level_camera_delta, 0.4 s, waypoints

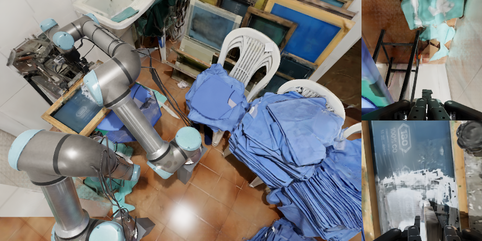R -547 965 752, 22 96 -16, -77 27 58, 29. L -517 1092 393, -60 70 38, -53 0 -85, 0. Camera 1081, 0 91 42, 100 0 0

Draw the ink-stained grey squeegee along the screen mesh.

R505499497500500500499 L500500500500500500499
